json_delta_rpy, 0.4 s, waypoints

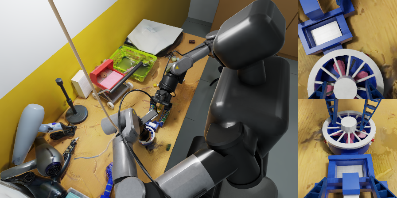R 306 24 46, -1 82 -57, 100 1 -1, 51. L 308 134 52, -16 -40 -91, -93 36 0, 45. Camera 118 469 866, 27 -53 -81, -89 -45 0

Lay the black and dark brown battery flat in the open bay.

{"right": {"position": {"x": 3.2, "y": -17.4, "z": 58.2}, "rotation": {"roll": 0.0, "pitch": -0.2, "yaw": -0.3}, "grip": 0.52}, "left": {"position": {"x": 1.3, "y": 59.2, "z": 72.8}, "rotation": {"roll": -0.2, "pitch": -0.2, "yaw": 0.1}}}
